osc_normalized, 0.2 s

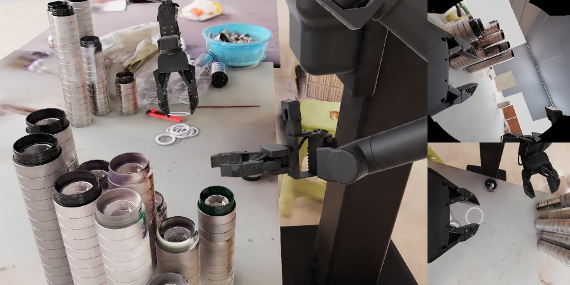R 303 -69 162, -11 32 -94, 99 2 -11, 56. L 216 187 171, 98 22 3, 21 -91 -36, 76. Camera 255 939 695, -4 -85 -53, -100 4 1

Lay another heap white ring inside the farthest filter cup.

[-0.013, 0.153, 0.047, 0.106, 0.013, 0.025, 0.09, 0.064, -0.129, -0.022, 0.099, 0.022, -0.058, -0.40]
